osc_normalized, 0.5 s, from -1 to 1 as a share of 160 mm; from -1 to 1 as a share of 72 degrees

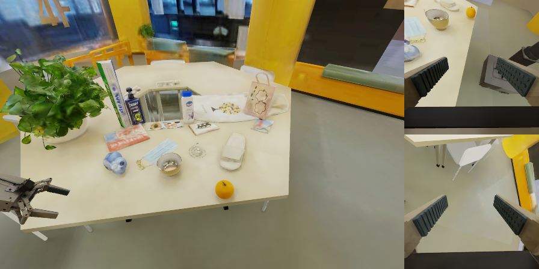R 465 -620 248, 62 -8 -78, 50 -73 47, 75. L 486 421 154, 11 -77 -63, -95 -27 16, 76. Base. Head 0 40. Camera 212 -1 642, 77 1 -63, 0 -100 -1

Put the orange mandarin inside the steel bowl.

[0.000, 0.000, 0.000, 0.000, 0.000, 0.000, -0.99, 0.000, 0.000, 0.000, 0.000, 0.000, 0.000, -1.00, 0.153, 0.031, -0.026, 0.000, 0.000]
